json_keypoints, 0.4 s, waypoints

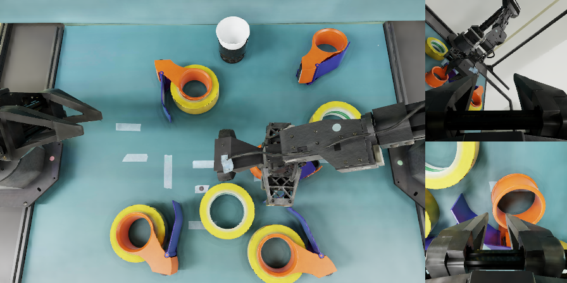R -25 -109 66, 0 -2 -100, 100 -3 0, 23. L -6 184 325, 0 -100 2, -62 1 78, 51. Camera -135 -4 679, 28 4 -96, 1 -100 -4
{"right": {"points": [-24.5, -106.1, 186.1, -46.3, -107.8, 66.1, -3.5, -109.2, 66.0]}, "left": {"points": [-6.3, 303.5, 323.6, -28.5, 184.0, 353.1, 15.8, 183.1, 297.8]}}

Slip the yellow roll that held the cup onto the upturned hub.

{"right": {"points": [-39.9, -54.2, 224.4, -72.5, -49.9, 104.7, -8.7, -56.5, 104.2]}, "left": {"points": [-6.3, 298.1, 319.2, -29.3, 178.1, 345.4, 15.3, 178.2, 291.6]}}
